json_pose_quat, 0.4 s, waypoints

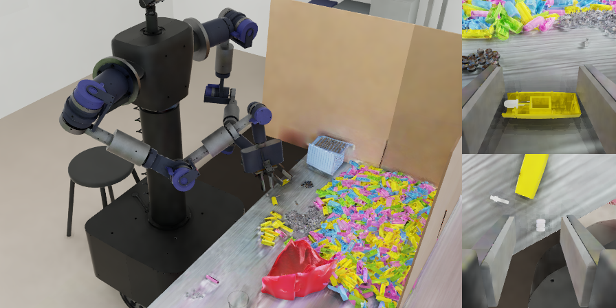R 425 41 47, 24 -7 -97, -52 -85 -7, 29. L 446 141 26, 95 -20 -25, -20 -98 0, 46. Camera 1207 -1361 1287, -46 68 -56, 83 56 0
{"right": {"position": [0.425, 0.041, 0.047], "rotation": [0.001, -0.954, 0.271, -0.127], "gripper": 0.029}, "left": {"position": [0.446, 0.141, 0.026], "rotation": [0.063, 0.786, -0.080, 0.610], "gripper": 0.046}}

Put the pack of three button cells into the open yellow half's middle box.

{"right": {"position": [0.425, 0.040, 0.026], "rotation": [-0.027, -0.954, 0.267, -0.135], "gripper": 0.028}, "left": {"position": [0.446, 0.140, 0.023], "rotation": [0.062, 0.785, -0.081, 0.611], "gripper": 0.041}}
